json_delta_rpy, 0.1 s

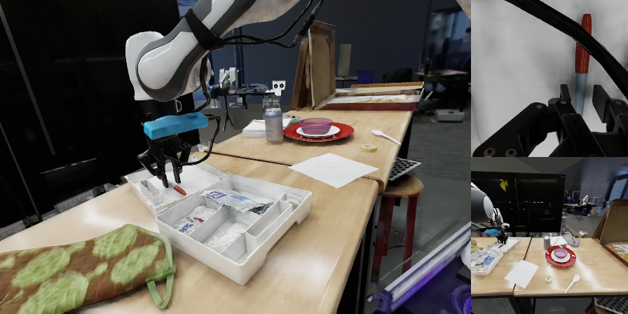R 541 444 24, 0 1 -100, -11 99 1, 30. Camera -55 579 286, 82 -46 -35, -52 -85 -10

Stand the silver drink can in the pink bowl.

{"arm": {"position": {"x": -0.3, "y": -0.2, "z": 0.3}}}
